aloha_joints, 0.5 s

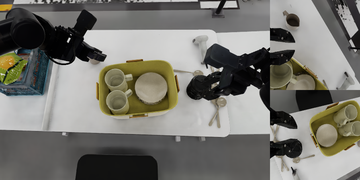R joints -81 -95 94 -112 -30 29 56, 362 -425 240, 13 31 -94, 93 -37 0, 31. L joints -83 20 -94 -74 102 49 22, 551 -23 187, 34 -33 -88, -66 -75 3, 22. Camera 141 -202 845, 35 5 -94, -1 -100 -5
[-1.449, 0.349, -1.648, -1.300, 1.782, 0.847, 0.385, 0.22, -1.422, -1.650, 1.638, -1.962, -0.527, 0.511, 0.970, 0.32]

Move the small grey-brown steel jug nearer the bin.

[-1.461, 0.383, -1.801, -1.075, 1.360, 0.620, -0.199, 0.23, -1.422, -1.650, 1.638, -1.962, -0.527, 0.511, 0.970, 0.33]
